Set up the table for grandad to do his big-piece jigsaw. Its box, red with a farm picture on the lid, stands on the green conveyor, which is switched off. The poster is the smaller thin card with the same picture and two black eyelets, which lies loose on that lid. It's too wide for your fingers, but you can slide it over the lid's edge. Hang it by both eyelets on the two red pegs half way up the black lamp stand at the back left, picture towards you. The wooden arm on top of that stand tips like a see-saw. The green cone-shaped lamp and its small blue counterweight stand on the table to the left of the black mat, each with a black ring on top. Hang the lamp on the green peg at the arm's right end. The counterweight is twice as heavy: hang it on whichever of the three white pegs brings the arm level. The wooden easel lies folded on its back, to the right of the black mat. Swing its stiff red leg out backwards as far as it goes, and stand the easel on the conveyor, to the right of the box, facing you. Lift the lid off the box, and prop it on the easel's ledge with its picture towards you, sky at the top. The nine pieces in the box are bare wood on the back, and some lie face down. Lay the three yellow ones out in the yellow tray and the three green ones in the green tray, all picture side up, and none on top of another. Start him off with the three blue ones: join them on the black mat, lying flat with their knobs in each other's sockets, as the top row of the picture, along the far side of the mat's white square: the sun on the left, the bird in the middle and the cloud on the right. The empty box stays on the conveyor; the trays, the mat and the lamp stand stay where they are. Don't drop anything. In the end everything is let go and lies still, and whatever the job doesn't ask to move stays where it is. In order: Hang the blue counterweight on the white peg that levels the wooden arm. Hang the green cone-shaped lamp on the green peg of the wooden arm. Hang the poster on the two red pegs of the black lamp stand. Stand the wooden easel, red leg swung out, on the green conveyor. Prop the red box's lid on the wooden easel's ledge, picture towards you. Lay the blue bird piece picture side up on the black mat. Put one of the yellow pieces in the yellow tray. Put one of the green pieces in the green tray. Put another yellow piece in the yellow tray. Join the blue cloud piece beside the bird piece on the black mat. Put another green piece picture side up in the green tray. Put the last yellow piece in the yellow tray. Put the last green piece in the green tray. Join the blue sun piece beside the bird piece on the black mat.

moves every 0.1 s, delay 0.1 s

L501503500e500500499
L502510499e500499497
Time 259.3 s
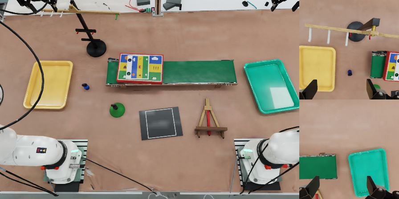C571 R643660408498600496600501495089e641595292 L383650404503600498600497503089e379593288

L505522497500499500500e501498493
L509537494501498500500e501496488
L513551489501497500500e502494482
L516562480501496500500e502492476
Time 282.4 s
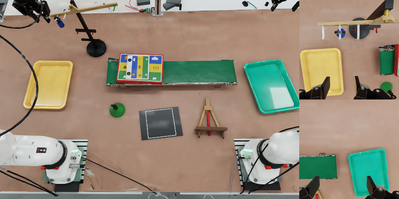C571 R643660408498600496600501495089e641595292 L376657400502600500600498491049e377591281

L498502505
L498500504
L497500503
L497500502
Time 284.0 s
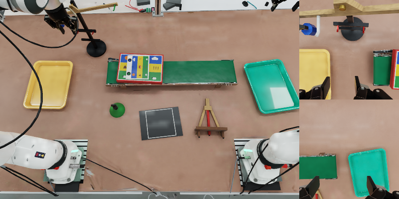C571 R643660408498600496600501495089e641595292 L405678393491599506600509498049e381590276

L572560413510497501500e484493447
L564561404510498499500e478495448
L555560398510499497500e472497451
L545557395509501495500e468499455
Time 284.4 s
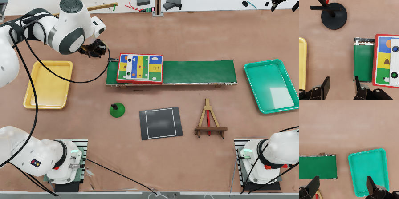C571 R643660408498600496600501495089e641595292 L430698369488598515599512501049e380588265

L534552395507501493500e464500460
L523546399506501492500e462502465
L513539408504501492500e462503471
L505531421503501492500e464504476
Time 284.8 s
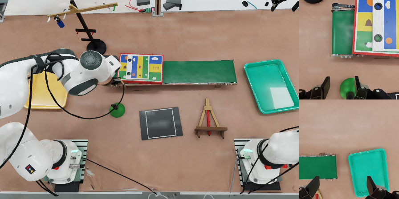C571 R643660408498600496600501495089e641595292 L443716338494597522600506499049e374588258

L500521439502501493500e468504481
L496511460501500495500e473504484
L494501480501500496500e479503488
L494495493501499497500
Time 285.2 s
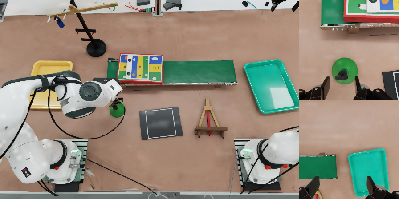C571 R643660408498600496600501495089e641595292 L444724322499597522600502497049e369588255

L495493500
L495493501
L496494500
L495494500
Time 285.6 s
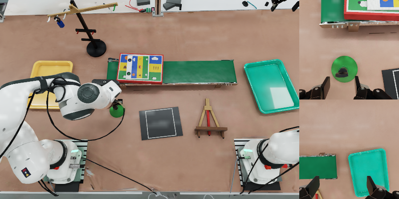C571 R643660408498600496600501495089e641595292 L444723322500597522600501497049e367589254

L496494500
L496495499
L497497499
L498499499
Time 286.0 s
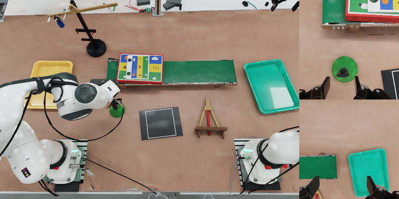C571 R643660408498600496600501495089e641595292 L443722322502597523600499498049e365589253

hold
hold
hold
hold
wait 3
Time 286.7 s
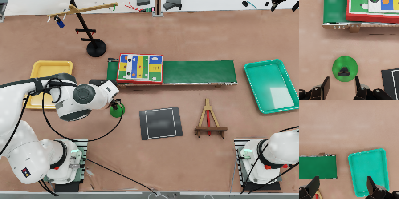C571 R643660408498600496600501495089e641595292 L443722321502597523600499498049e364589252

hold
L501501502
L501501502
L502501502
L502501502
L501501501
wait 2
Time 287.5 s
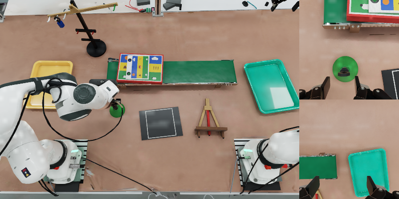C571 R643660408498600496600501495089e641595292 L443722322501597523600499498049e365589252

hold
hold
hold
hold
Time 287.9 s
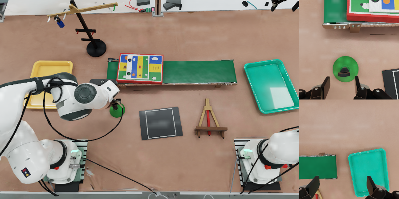C571 R643660408498600496600501495089e641595292 L443722322501597523600500498049e365589253

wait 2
L501511501500497500505
L501521502500495500505
L501528503500494500505
L502528503500495500500
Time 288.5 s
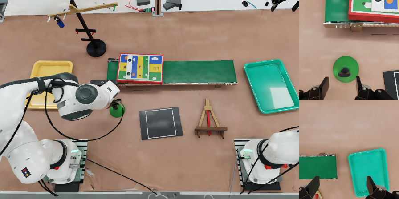C571 R643660408498600496600501495089e641595292 L443725322499597523600500502054e368589254

L502526503500497499500
L502522504
L502517504
L501513504
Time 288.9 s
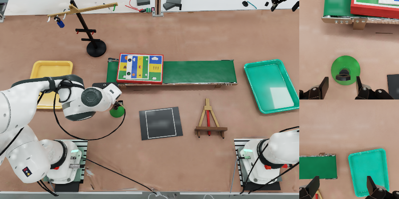C571 R643660408498600496600501495089e641595292 L443732322498597523600501504054e375588259

L502511503
L502509503
L502509502
L502510502
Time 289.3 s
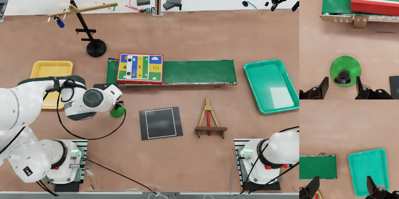C571 R643660408498600496600501495089e641595292 L443735322498597523600501504054e379588261

L501508502
L501505502
L501503503
L502501503
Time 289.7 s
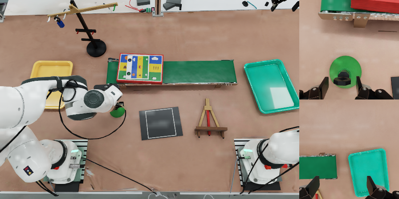C571 R643660408498600496600501495089e641595292 L443737322498597523600501504054e381588263

L502500502
L502500502
hold
hold
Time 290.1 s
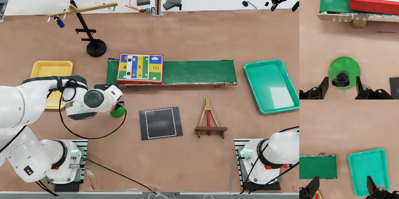C571 R643660408498600496600501495089e641595292 L443737323499597524600500504054e381588263

L499501499
L499501499
L499501498
L498500498
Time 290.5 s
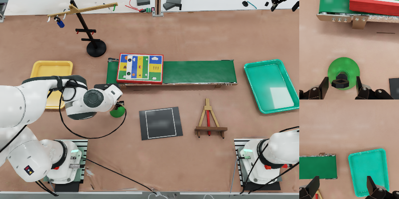C571 R643660408498600496600501495089e641595292 L443737323499597523600500504054e382588263

L498500499
hold
hold
L499499500500500500460
L500499500500500500460
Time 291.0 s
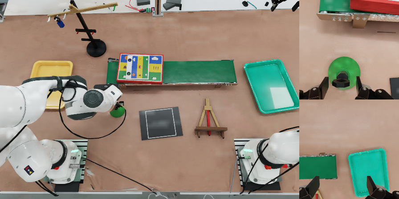C571 R643660408498600496600501495089e641595292 L443737323499597523600500504054e382588263

L500499500500500500460
L500499500500500500462
L500499500500500500470
L500499500500500500470
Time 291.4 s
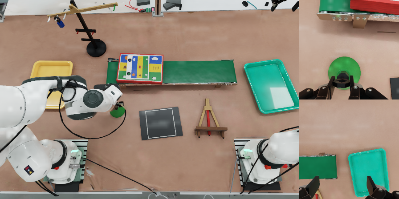C571 R643660408498600496600501495089e641595292 L443737322499597523600500504031e381588263

L500499500500500500470
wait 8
L500476500
L500453500
L500431500
L501416499
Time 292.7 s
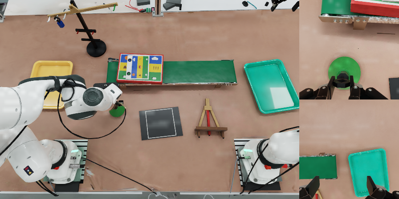C571 R643660408498600496600501495089e641595292 L443731324498597523600501505031e375589258

L502414506
L502419514500502498490
L505435531499503499490
L508448544497504499490
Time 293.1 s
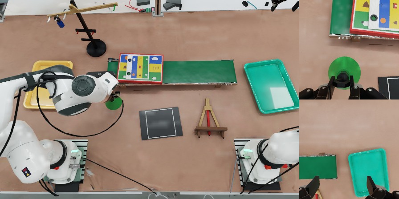C571 R643660408498600496600501495089e641595292 L443706329499596527600500504031e360590249

L511463548496503500490
L512473547496503501490
L513480545496502502490
L513490532496502503490
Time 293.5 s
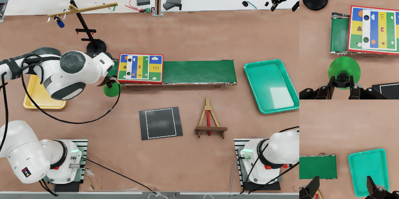C571 R643660408498600496600501495089e641595292 L444693343502596527600497501031e359590250

L513490533496502503490
L513488535496502503490
L512484541496502502490
L510488533496502502490
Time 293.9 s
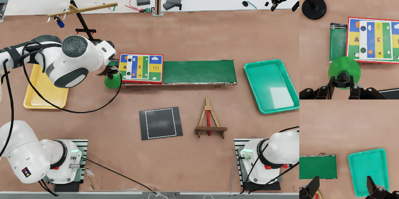C571 R643660408498600496600501495089e641595292 L445689352502596527600499499031e364589255

L510487535496502502490
L511486536496502502490
L513483541496502501490
L512488533496502501490
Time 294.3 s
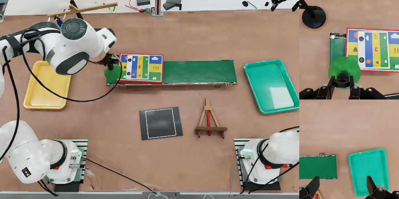C571 R643660408498600496600501495089e641595292 L446684361502596526600499497031e368588259

L512488535496502502490
L513488537496502502490
L514484542497502502490
L512489534497502502490
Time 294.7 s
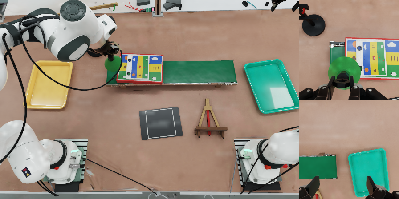C571 R643660408498600496600501495089e641595292 L447677372502597526600499495031e373588264

L513488536497502502490
L513488537496502501490
L514484542497503501490
L512489535497502501490
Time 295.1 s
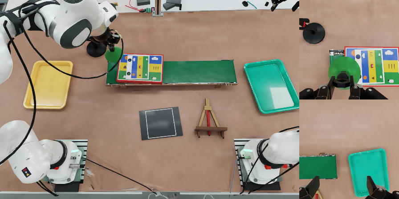C571 R643660408498600496600501495089e641595292 L449671381503597526600499493031e378588269

L512489537497502501490
L513488539497502501490
L513486541497502501490
L512489536497502502490
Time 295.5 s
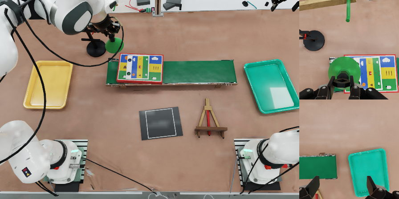C571 R643660408498600496600501495089e641595292 L450667390503597526600499492031e383589273

L513484544497502502490
L515479553497501501490
L514484545497501501490
L513493533497501501490
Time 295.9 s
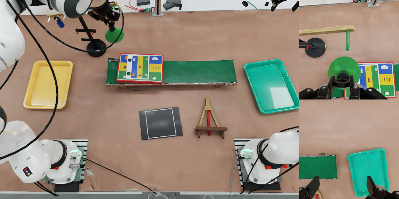C571 R643660408498600496600501495089e641595292 L451659400503597526600499491031e389591279

L513503519497501502490
L512507509497501501490
L510507504497502500490
L509506502497501500490
